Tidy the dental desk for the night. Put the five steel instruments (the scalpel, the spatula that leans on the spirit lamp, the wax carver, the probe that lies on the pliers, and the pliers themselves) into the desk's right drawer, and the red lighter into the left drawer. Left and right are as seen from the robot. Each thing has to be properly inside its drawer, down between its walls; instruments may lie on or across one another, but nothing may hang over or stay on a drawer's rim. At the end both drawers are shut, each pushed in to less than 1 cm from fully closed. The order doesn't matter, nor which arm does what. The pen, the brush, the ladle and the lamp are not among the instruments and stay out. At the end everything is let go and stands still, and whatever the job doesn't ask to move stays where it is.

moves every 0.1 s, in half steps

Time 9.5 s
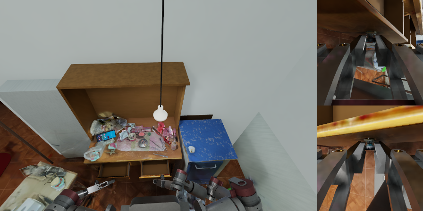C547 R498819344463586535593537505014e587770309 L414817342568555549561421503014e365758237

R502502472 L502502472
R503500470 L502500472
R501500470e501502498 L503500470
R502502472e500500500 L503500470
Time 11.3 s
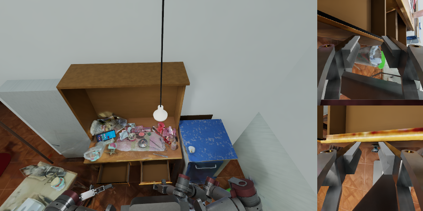C547 R500803333464587534593535510028e580767310 L413801332569554548561421502035e362749227

R488416560511472494500e468450593 L514432546515520511500
R484430583515466491500 L527442561518526513500
R486438593513468491500 L532444570518530513500e423524612
R486438593513470491500 L530442573520530514500e424516628
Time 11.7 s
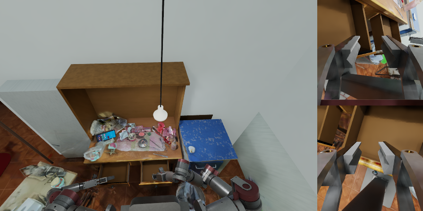C547 R497789349462586533589526537028e575756328 L419789344573555541566427481035e349753246

R487438591513470491500 L530442573520530514500
R485438590513468491500 L531442571520528514500
R487436591512468492500 L530440573520528514500
R487436591512468492500e491448540 L531438576520528514500
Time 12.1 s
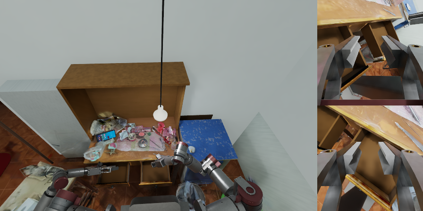C547 R494777368460586530577514562028e574744341 L426778357575557532566437458035e340753275

R487438591513470491500e484448530 L531436576520528514500
R485440586512472492500 L531436576520528514500
R484436587512468492500 L533436577521528512500
R484440583510470492500 L534434575519528511500
